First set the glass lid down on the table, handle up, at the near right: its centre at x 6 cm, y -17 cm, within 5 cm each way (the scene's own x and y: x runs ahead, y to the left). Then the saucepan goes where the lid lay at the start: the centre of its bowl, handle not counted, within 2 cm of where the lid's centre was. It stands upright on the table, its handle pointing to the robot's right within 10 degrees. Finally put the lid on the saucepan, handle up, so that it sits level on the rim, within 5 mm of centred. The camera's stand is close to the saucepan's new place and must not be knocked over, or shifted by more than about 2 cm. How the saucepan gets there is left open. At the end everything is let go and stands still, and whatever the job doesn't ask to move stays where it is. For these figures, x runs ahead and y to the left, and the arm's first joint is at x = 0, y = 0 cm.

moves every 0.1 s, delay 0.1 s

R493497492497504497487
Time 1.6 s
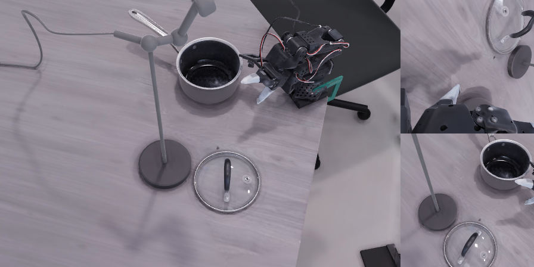C559 R533734411457585471570552549115

R487494483494509494487
R482492472491513488467
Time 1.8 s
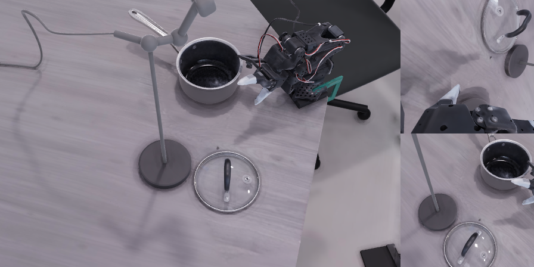C559 R531733409457585469572553545109

R478490463490517486475
R477490454489519484463
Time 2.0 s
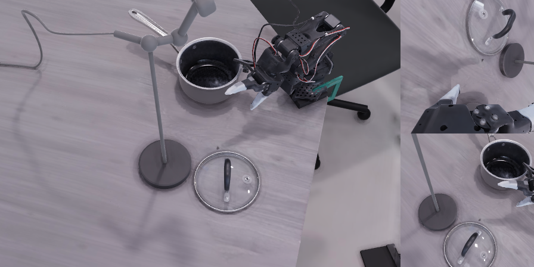C559 R528731404460586467579550535090

R476491448489520483476
R480497445491519484473
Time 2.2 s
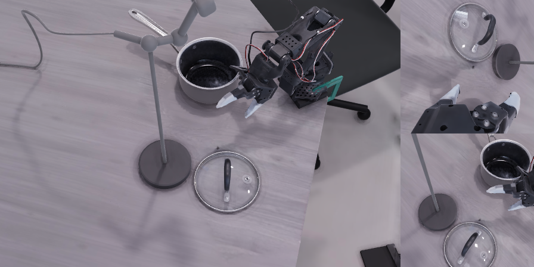C559 R524728396464587466587545521069

R484501444493516485484
R489506448495512488486
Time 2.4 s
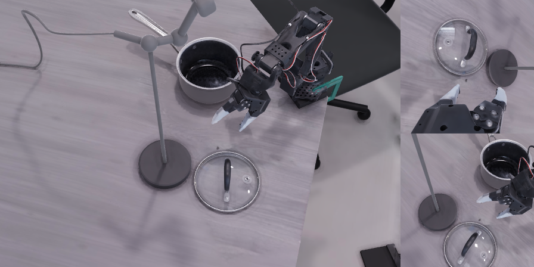C559 R520726386467587464593537507053

R494510454497509490492
R498510468499506492494
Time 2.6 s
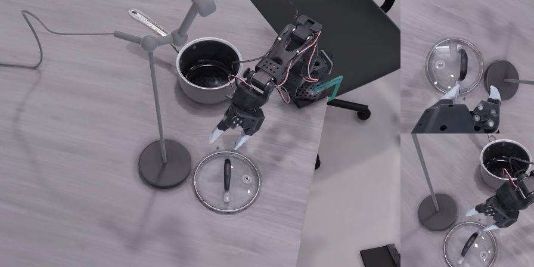C559 R518727375471588463595531498045

R499508478500504495500
R500506489500502497500
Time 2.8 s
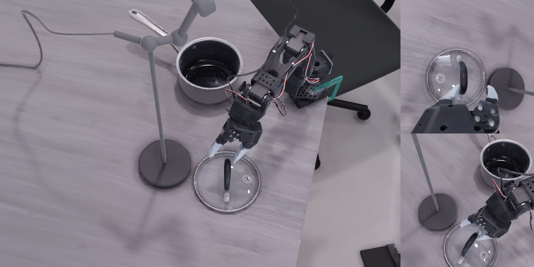C559 R517728369473589463596527494041

R501504496
R501502499
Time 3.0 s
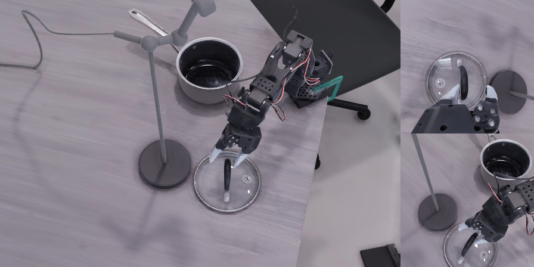C559 R517729368474589463596526494041

hold
R501502499
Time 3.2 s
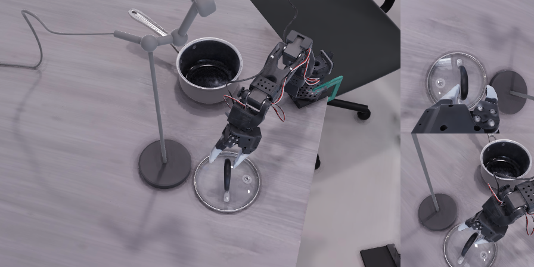C559 R517729368474589463596525494041

R501502499
hold
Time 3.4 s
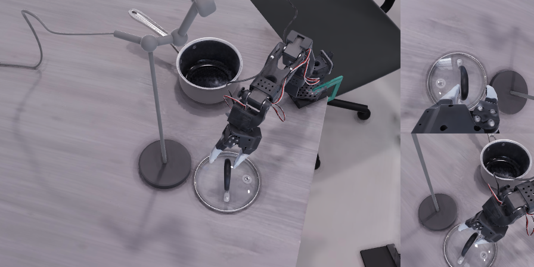C559 R517729368474589463597525493041

hold
hold
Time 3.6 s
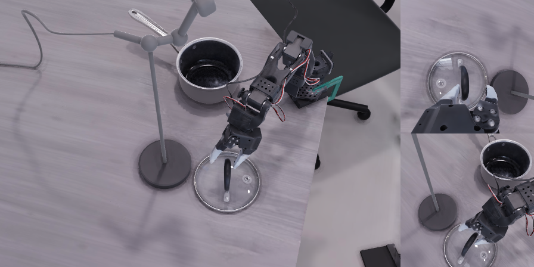C559 R517729368475590464597525493041

hold
R498508496
R497518493
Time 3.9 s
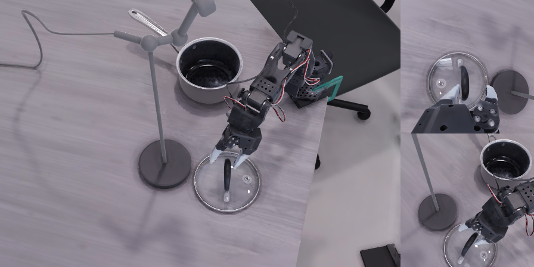C559 R517730367475590464597525493041

R494518493500501500491
R493515495500501500491
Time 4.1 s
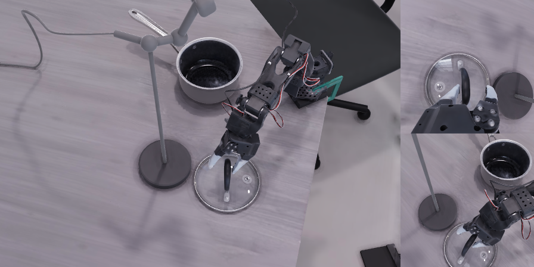C559 R517733366475590464597524493039

R495507498500501500463
R497503500500501500467
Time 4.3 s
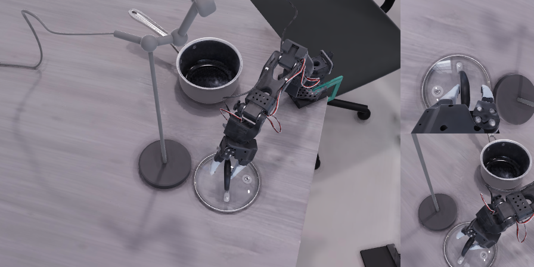C559 R516736365475590464597524493027

R498499500500501500480
R500500501500500500493
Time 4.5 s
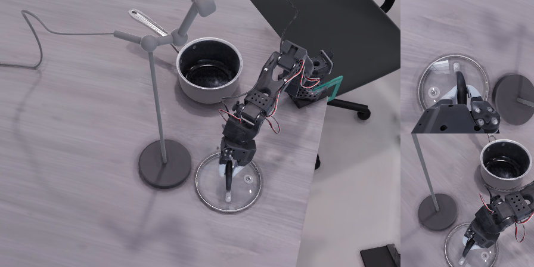C559 R515736365474590464597525492009

R499500501500500500492
R500500501500500500492
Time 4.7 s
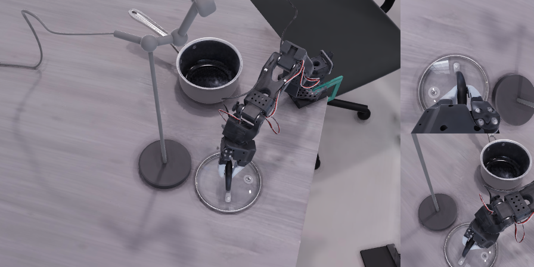C559 R515736365474590464597525492009

R500493501
R500486501
R500479503
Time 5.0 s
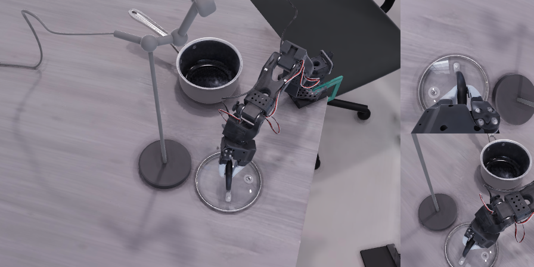C559 R515736365475590465597524493009

R499472504497501502492
R497472501495501504492
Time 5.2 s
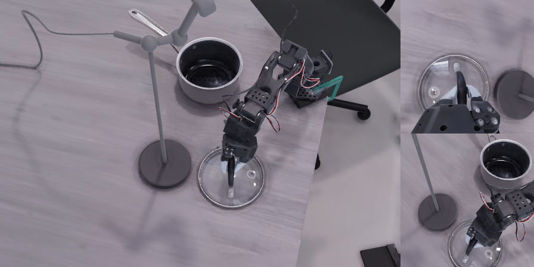C559 R517734367478593469598521494009

R496474499493501505492
R496482498495501504492
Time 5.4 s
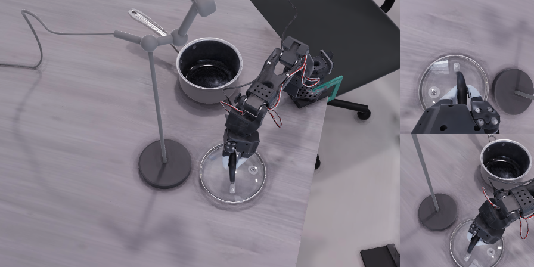C559 R517731368477592468597522493009

R496486498496501503492
R496490498496501503492
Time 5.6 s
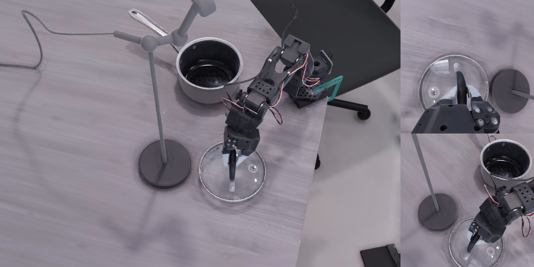C559 R517729368476591467597522493009

R496491497496501503492
R496491497496501503492
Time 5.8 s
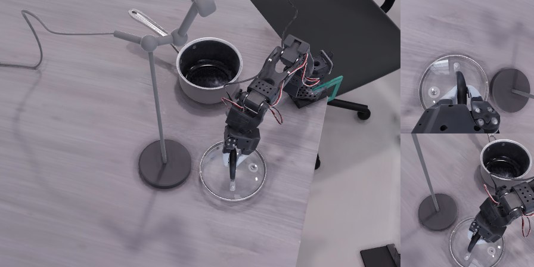C559 R517729368477592467597522493009

R497491498496500503492
R497491498497500502492
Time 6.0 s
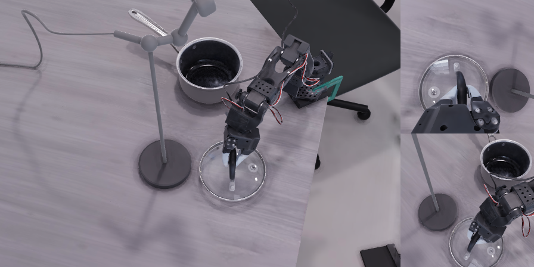C559 R517729368476591467597522492009

R498494498
R499498499
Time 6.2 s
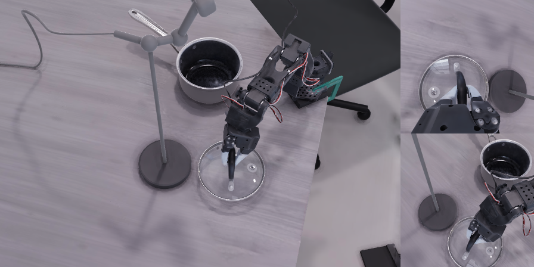C559 R516727367475590465597524492009

hold
hold
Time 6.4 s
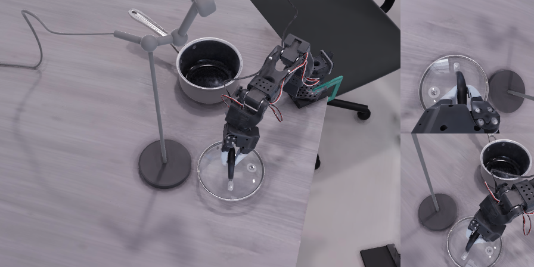C559 R516727367475590465597524491009

R501493510500502500492
R501486520500504500492
R503476533499507500492
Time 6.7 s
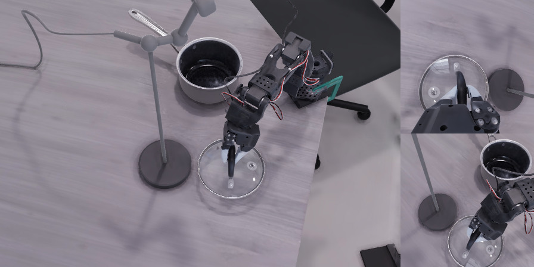C559 R516725369474590465596524490009

R505471540499509500492
R502470546499513501492
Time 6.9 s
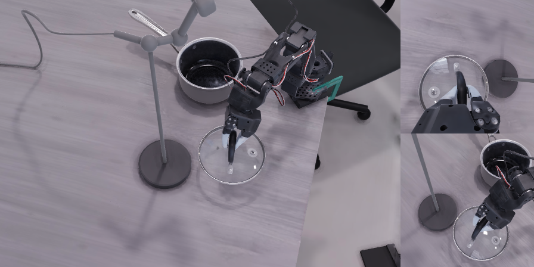C559 R517720377472590466596524484009

R497473549499516501492
R490482551500521500492
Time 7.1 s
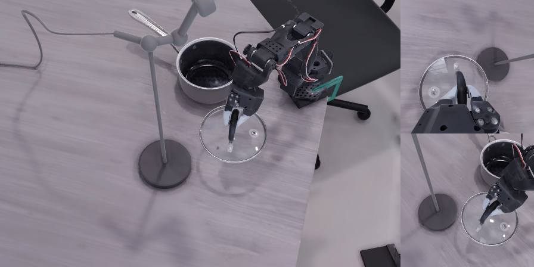C559 R516713386468589468594525475009

R485488551500524500492
R484496551501525499492
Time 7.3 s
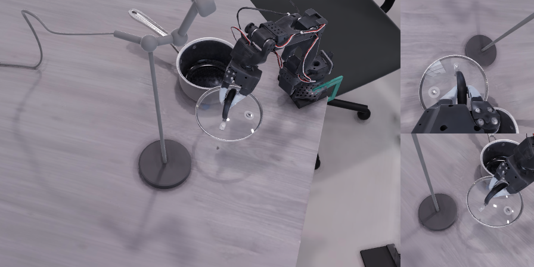C559 R513709397462588473588525460009

R484499549501525499492
R488502549501525498492
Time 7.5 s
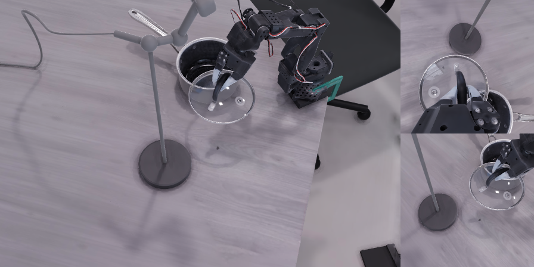C559 R510708407458588480579525444009

R492502550500526498492
R498502549500525499492
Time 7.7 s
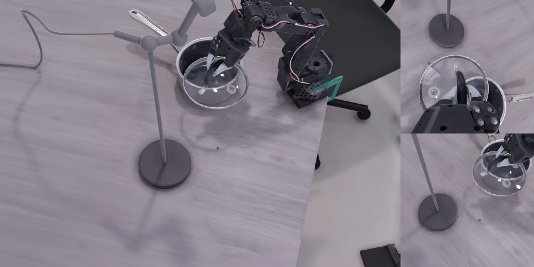C559 R507708417455588488567525431009

R501503550500525499492
R506503549500525498492
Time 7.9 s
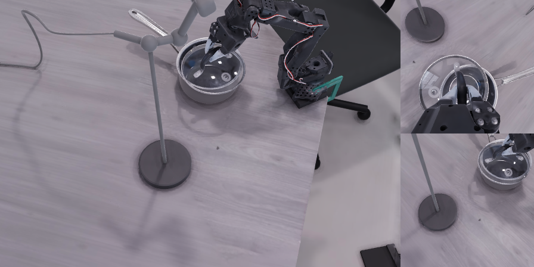C559 R506708427454589497553525419009

R509502548500525498492
R515502546500525499492
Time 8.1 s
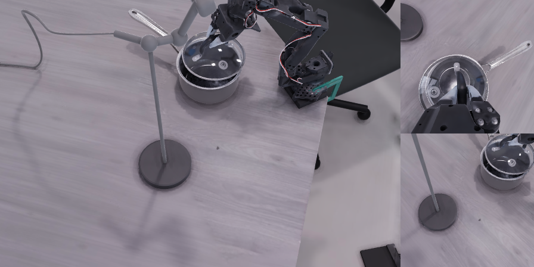C559 R507708437454588505538525411009

R519503545500526498492
R523502543500525498492
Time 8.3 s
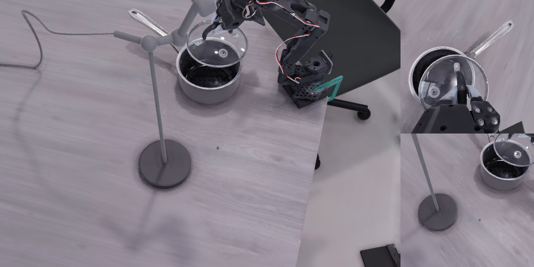C559 R510708447455588514520525405009

R526503541499525498492
R530503537499525499492
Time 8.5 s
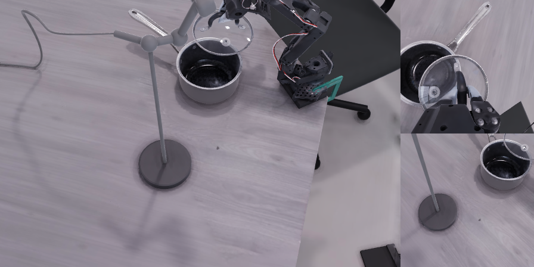C559 R514708456459588522502525403009

R533503534499525499492
R532511528499522499492
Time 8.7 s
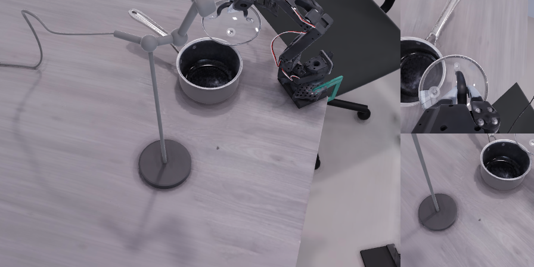C559 R520708464464588529484525404009

R530520522499520499492
R517534511498510499492
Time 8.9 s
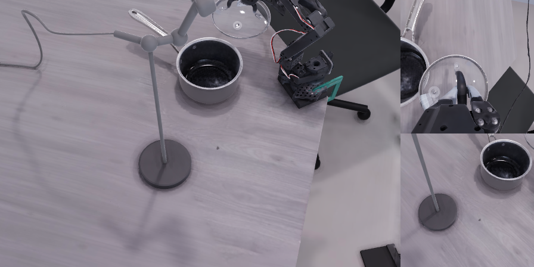C559 R527711470469589535469525408009

R505542503
R501545497
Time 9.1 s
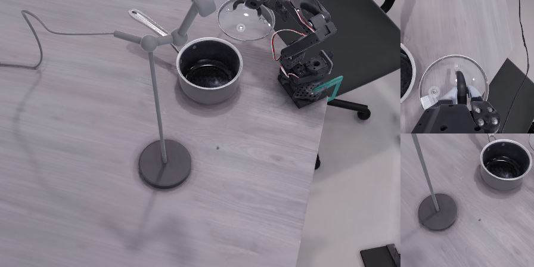C559 R529718472471588537463525411009

R501543497
R501533497
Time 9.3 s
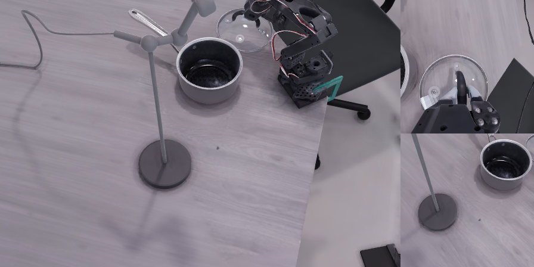C559 R529727472471588537462525411009

R501525497
R501519497
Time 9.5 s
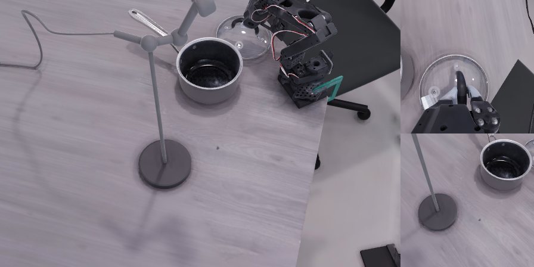C559 R529732472470588537462525411009

R502517496
R502511497
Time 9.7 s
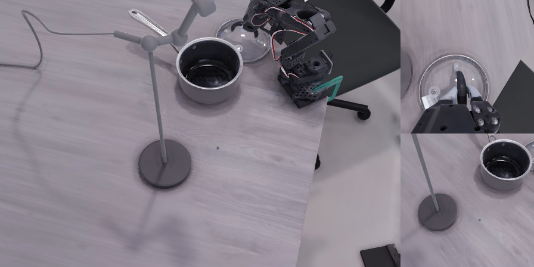C559 R529735472470588537462525411009

R502507497498499498492
R502507496497499498492
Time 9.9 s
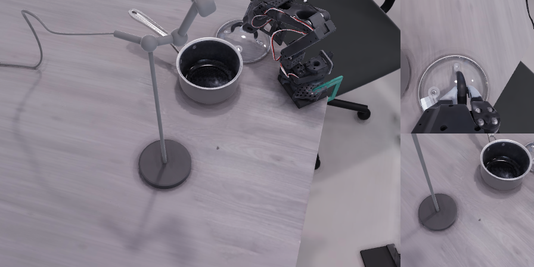C559 R529735472469587538462525411009

R502507495497499497492
R502507496497499497492
R503507496497499497493
R502505497
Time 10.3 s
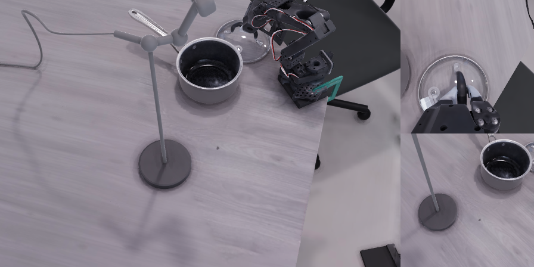C559 R529735472469587538462525411009

R501503498
R501502498
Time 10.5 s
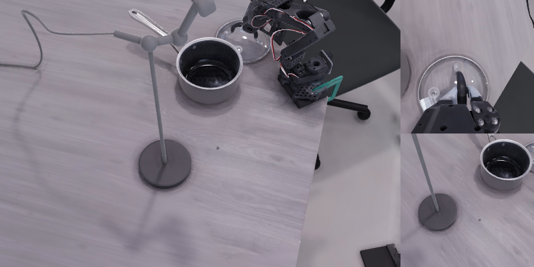C559 R529735472470587538462525411009

R501502499
hold
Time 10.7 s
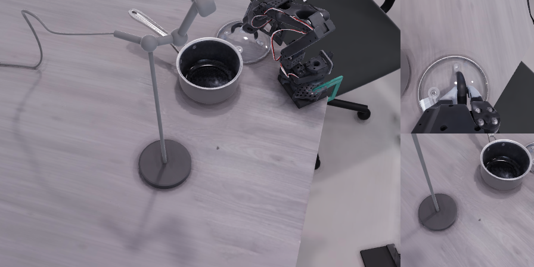C559 R529736472470588538462525411009

R500500499500500500525
R500500499500500500525
R500500500500500500520
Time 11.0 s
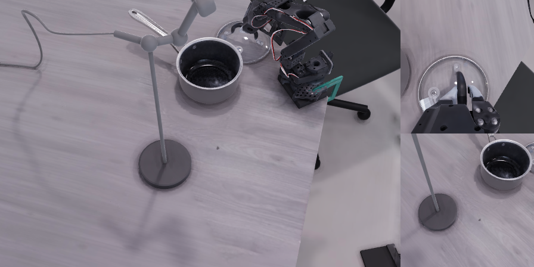C559 R529736472470588538463525411020

R500501499500500500505
hold
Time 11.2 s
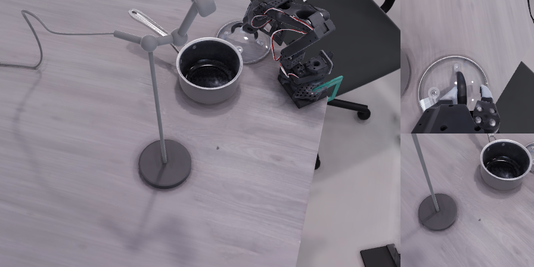C559 R529736472470588538463525411032

hold
hold
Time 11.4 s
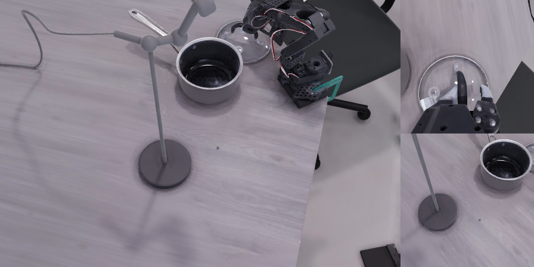C559 R529736472470588537463525411032

R499500497500499500507
R498500494500497500507
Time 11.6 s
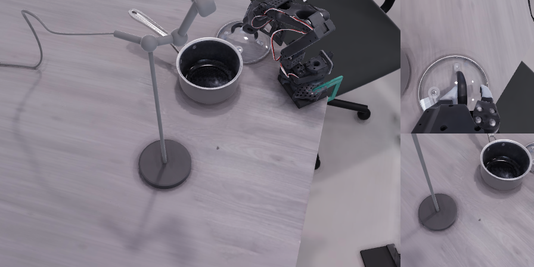C559 R529736472470588537463525411033

R501490491500497500505
R506479489
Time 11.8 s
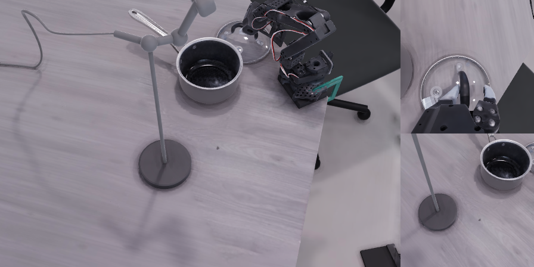C559 R529735470469588536464525410038

R500472490502487495500
R493469490503475491500
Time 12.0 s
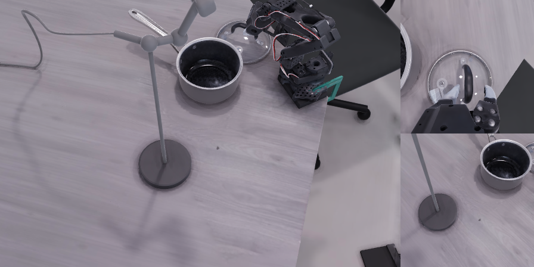C559 R531732467471590533469524408038

R489472491504468489500
R488478491503464487500
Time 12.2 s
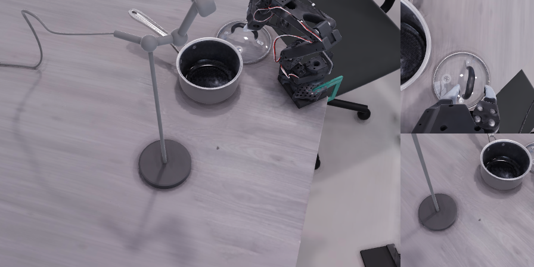C559 R529726465472591530490528405038

R490488492503464486500
R491495493504464488500
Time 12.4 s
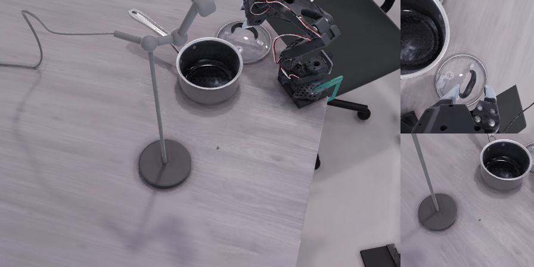C559 R527722463473593525519530407038

R492499493504463488500
R492500493504463489500
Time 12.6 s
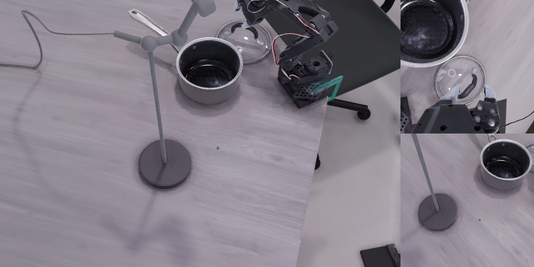C559 R526722462476595521546530416038

R493501492503463490500
R493500492503462490500
